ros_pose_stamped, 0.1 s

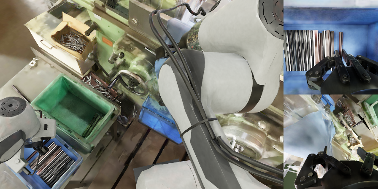R 350 -360 401, 48 2 -88, -1 100 2, 87. L 232 160 21, -14 16 -98, 76 65 0, 17. Camera 45 -143 848, 39 -18 -90, -21 -97 11
right_pose: {position: {x: 0.3504, y: -0.3597, z: 0.4009}, orientation: {x: -0.003, y: 0.969, z: 0.010, w: 0.247}}
right_gripper: {position: 0.0875}
left_pose: {position: {x: 0.2321, y: 0.1595, z: 0.0212}, orientation: {x: -0.416, y: -0.903, z: -0.046, w: 0.098}}
left_gripper: {position: 0.0169}

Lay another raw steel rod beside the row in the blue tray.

right_gripper: {position: 0.0876}
left_pose: {position: {x: 0.2416, y: 0.1616, z: 0.0806}, orientation: {x: -0.343, y: -0.933, z: -0.034, w: 0.105}}
left_gripper: {position: 0.0189}
